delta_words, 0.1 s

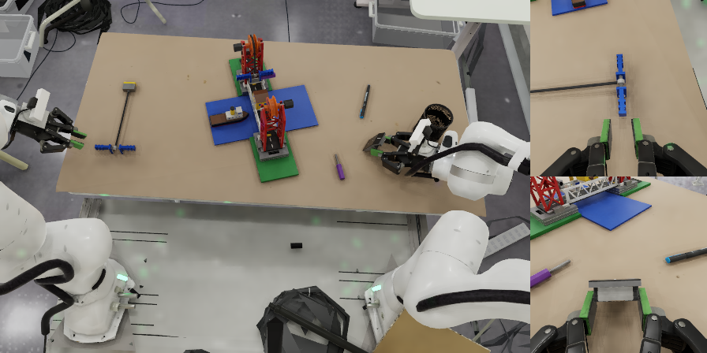R 349 1020 609, -79 35 50, 53 0 85, 44. L -492 992 597, 76 65 -1, -1 0 -100, 23. Camera 1051, 2 90 44, 100 -2 0

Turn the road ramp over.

R up 1 away 1 close 40 L close 1
